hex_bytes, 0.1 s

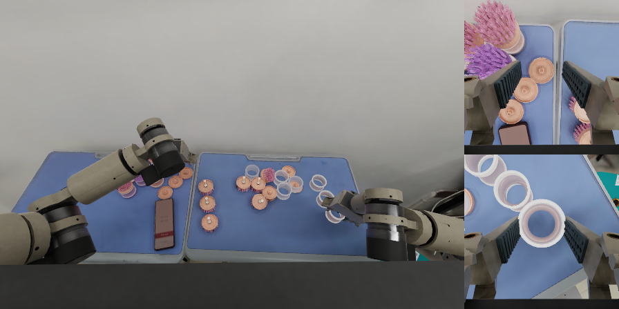R 328 661 268, 17 94 28, 81 3 -58, 48. L -175 641 446, 0 93 36, 100 0 -1, 49. Base. Head 0 53. Camera 721, 0 80 60, 100 0 0

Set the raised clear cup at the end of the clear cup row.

80080B81A8028187E390A8008008008008008005C7800800800800800
